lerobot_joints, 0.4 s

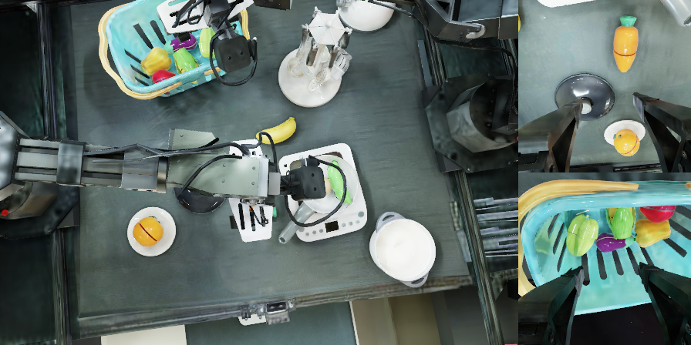R joints -22 34 -30 -3 68 -129, 225 70 145, 15 25 -96, -33 92 19, 56. L joints -11 25 -11 -1 81 -11, -86 36 117, -1 9 -100, -100 1 1, 51. Camera -132 11 712, 14 -2 -99, -14 -99 0
{"right_j1.pos": -21.9, "right_j2.pos": 33.6, "right_j3.pos": -29.7, "right_j4.pos": -2.8, "right_j5.pos": 68.2, "right_j6.pos": -128.8, "right_grip.pos": 88, "left_j1.pos": -11.0, "left_j2.pos": 25.0, "left_j3.pos": -11.4, "left_j4.pos": -1.5, "left_j5.pos": 80.6, "left_j6.pos": -10.6, "left_grip.pos": 81}

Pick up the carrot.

{"right_j1.pos": -21.7, "right_j2.pos": 32.5, "right_j3.pos": -28.8, "right_j4.pos": -2.8, "right_j5.pos": 68.4, "right_j6.pos": -128.9, "right_grip.pos": 88, "left_j1.pos": -8.8, "left_j2.pos": 36.9, "left_j3.pos": -22.2, "left_j4.pos": -10.6, "left_j5.pos": 79.4, "left_j6.pos": -4.3, "left_grip.pos": 82}
